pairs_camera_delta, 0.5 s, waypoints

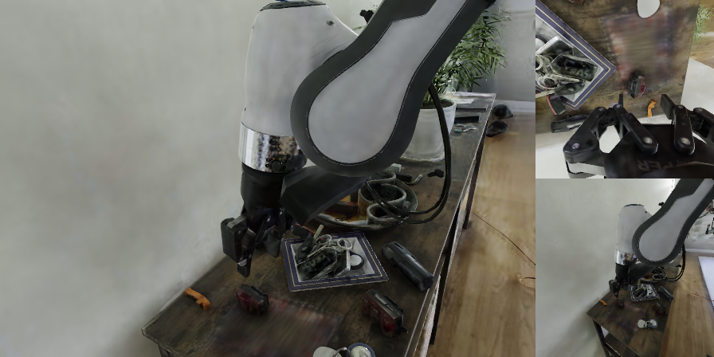R -13 122 526, -11 87 48, -67 29 -68, 60. Camera 431, -7 -90 -42

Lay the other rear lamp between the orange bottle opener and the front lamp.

position x=-5 y=+9 z=+9 rotation rx=+0.6 ry=-0.6 rz=-0.9
